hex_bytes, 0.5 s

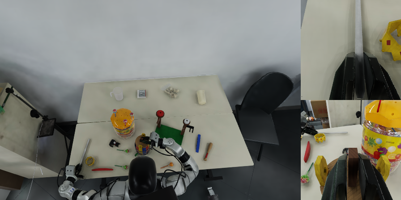R -50 981 381, -97 14 20, 21 2 98, 10. L -459 1146 270, 12 44 89, 99 -4 -12, 10. Camera 1159, 0 82 57, 100 0 0

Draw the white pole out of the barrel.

8067DB81EC487F9773FFF8118168087F981E802BA9
